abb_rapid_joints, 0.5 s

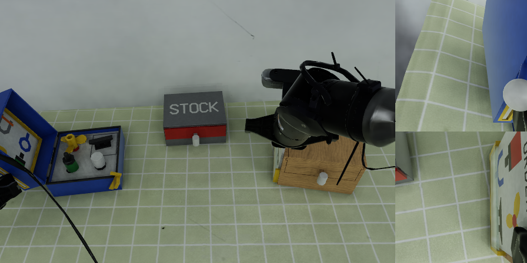R joints 36 111 -82 -28 47 61, 418 -104 119, 48 -9 -87, -18 -98 0, 4. L joints 36 98 -29 56 -45 -46, 360 400 91, 86 -8 -50, 10 -94 32, 0. Camera 24 42 581, 67 2 -74, -1 -100 -4
T_ROB_R: MoveAbsJ [35.6,110.6,-81.9,-28.5,46.9,61.2], vmax, fine, tool0;
T_ROB_R: g_MoveTo 3.7;
T_ROB_L: MoveAbsJ [35.6,98.3,-28.8,55.6,-44.9,-46.2], vmax, fine, tool0;
T_ROB_L: g_MoveTo 0.0;

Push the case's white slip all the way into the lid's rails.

T_ROB_R: MoveAbsJ [35.5,110.8,-81.8,-28.0,46.9,61.0], vmax, fine, tool0;
T_ROB_R: g_MoveTo 0.0;
T_ROB_L: MoveAbsJ [36.8,97.3,-27.4,56.3,-45.4,-45.7], vmax, fine, tool0;
